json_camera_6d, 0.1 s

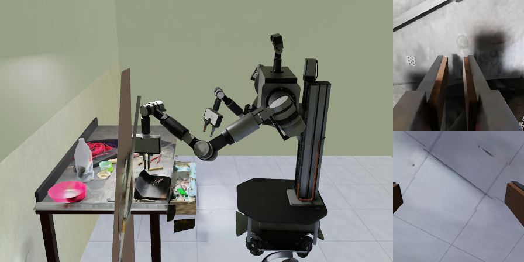R 82 12 2740, -28 90 34, -58 -44 69, 74. L -248 178 1913, -2 94 34, 100 3 -4, 11. Base. Camera 873, 0 -94 -34
{"right": {"position": [0.082, 0.012, 2.740], "rotation": [-0.764, 0.001, -0.645, -0.579, -0.441, 0.686], "gripper": 0.074}, "left": {"position": [-0.248, 0.178, 1.913], "rotation": [0.043, -0.339, 0.940, 0.999, 0.030, -0.035], "gripper": 0.011}, "base": [0.000, 0.000, 0.000]}

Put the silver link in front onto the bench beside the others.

{"right": {"position": [0.082, 0.012, 2.740], "rotation": [-0.765, 0.001, -0.644, -0.579, -0.440, 0.687], "gripper": 0.074}, "left": {"position": [-0.221, 0.173, 1.897], "rotation": [0.051, -0.338, 0.940, 0.998, 0.038, -0.041], "gripper": 0.010}, "base": [0.000, 0.000, -0.001]}
